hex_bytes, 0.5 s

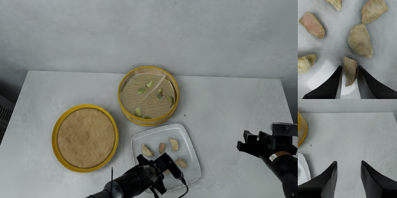R 312 565 149, 6 73 68, 100 -1 -7, 37. L 23 756 63, 24 96 17, 59 0 -81, 22. Camera 777, 0 90 43, 100 1 0

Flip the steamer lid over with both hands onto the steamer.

8117E580D80C7F38179E38797F249684879882CB21
